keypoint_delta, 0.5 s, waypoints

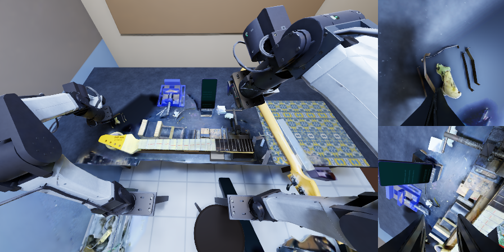R 143 311 280, -13 91 39, 28 41 -87, 37. L -424 521 342, -10 93 36, 94 -3 34, 2. Camera 570, -2 87 50, 100 2 0

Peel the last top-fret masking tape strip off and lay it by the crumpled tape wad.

R500500500499499504501503497 L499526501493507477503506478
